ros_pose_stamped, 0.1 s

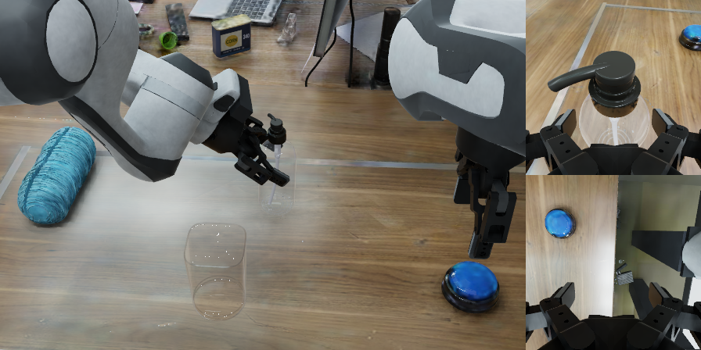R 318 -250 294, -5 0 -100, -100 -2 5, 85. L 642 -19 99, 13 -75 -64, -98 -18 0, 85. Camera -222 -51 828, 75 5 -66, 7 -100 0
right_pose: {position: {x: 0.3185, y: -0.2496, z: 0.2936}, orientation: {x: 0.714, y: -0.700, z: -0.018, w: 0.018}}
right_gripper: {position: 0.0850}
left_pose: {position: {x: 0.6419, y: -0.0188, z: 0.0985}, orientation: {x: 0.695, y: -0.582, z: 0.323, w: 0.272}}
left_gripper: {position: 0.0849}

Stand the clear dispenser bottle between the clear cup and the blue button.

left_gripper: {position: 0.0450}
